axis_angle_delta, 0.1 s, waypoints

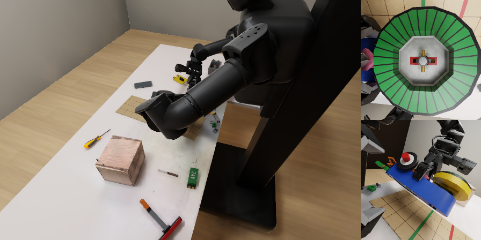R 255 -129 153, -24 92 -29, 44 -16 -88, 102. L 288 -9 132, -7 -64 -77, -2 -77 64, 80. Camera 57 743 851, 21 -65 -73, -95 -31 0

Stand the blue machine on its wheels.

right position: -0.2 1.9 1.4; rotation: 0.34 0.78 -0.52 16.7; gripper: 10.2
left position: -1.2 -0.3 2.1; rotation: -0.98 0.14 0.12 17.8; gripper: 3.9
